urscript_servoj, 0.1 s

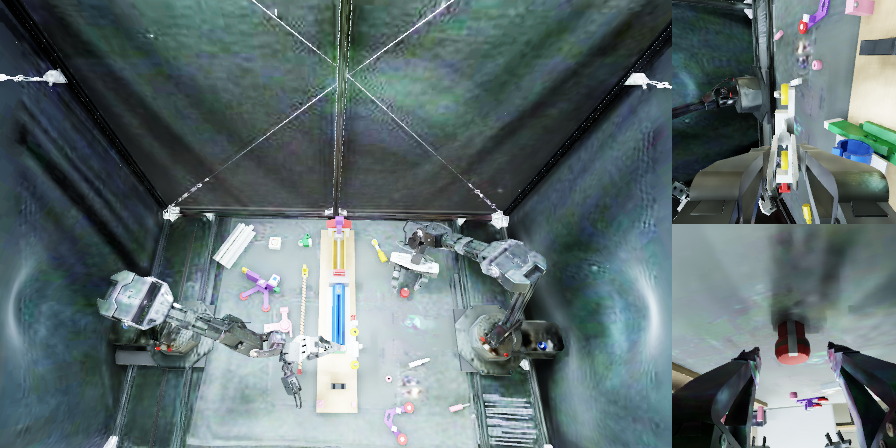R joints -53 13 32 28 64 36, 165 -231 45, -47 13 -87, -26 -96 0, 51. L joints -14 0 43 -37 -23 120, -53 0 155, 0 -91 -42, 0 42 -91, 21. Camera -208 17 1216, 45 -1 -89, 2 -100 2
servoj([-0.9235, 0.2348, 0.5558, 0.4893, 1.1131, 0.6264]) # right
rq_move(41) # right
servoj([-0.2417, 0.0020, 0.7477, -0.6517, -0.4011, 2.0890]) # left
rq_move(165) # left

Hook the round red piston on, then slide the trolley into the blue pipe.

servoj([-0.9030, 0.2419, 0.5746, 0.4919, 1.0927, 0.6212]) # right
rq_move(38) # right
rq_move(255) # left
